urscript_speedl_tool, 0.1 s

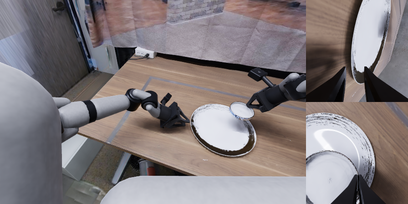R 374 427 399, -24 88 41, 87 1 49, 3. L 131 503 373, 85 53 -1, 53 -85 0, 24. Base. Camera 544, 0 72 70, 100 0 0

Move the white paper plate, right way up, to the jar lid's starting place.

speedl(in_tool([0.000, 0.000, 0.000, 0.00, 0.00, 0.00]), a=5) # right
rq_move(255) # right
speedl(in_tool([0.021, -0.011, 0.013, -0.06, 0.02, -0.03]), a=5) # left
rq_move(189) # left
set_base([0.000, 0.000, 0.00])
